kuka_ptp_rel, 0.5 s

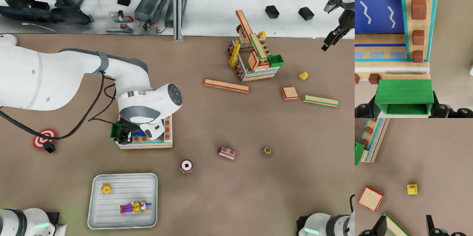R joints -10 37 0 -75 0 111 -45, 720 -640 220, 0 0 -100, 60 -80 0, 57. L joints -27 29 -28 -114 34 98 14, 348 234 115, -2 65 -76, -100 -4 0, 64. Camera 11 -1 904, 45 0 -89, 2 -100 1

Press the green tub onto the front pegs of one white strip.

R: GRIP(57.6)
L: PTP_REL {A1 0.86, A2 1.95, A3 0.11, A4 -1.10, A5 0.16, A6 4.86, A7 -0.50}
L: GRIP(23.8)
